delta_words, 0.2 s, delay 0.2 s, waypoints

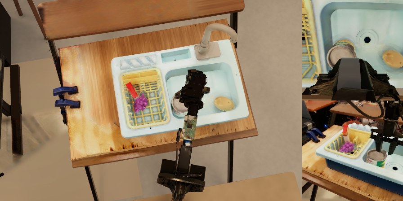R 117 1140 368, 0 100 0, 98 0 18, 25. Camera 1253, 0 95 30, 100 0 0

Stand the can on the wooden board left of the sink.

R right 4 down 22 tipaway 0 close 1
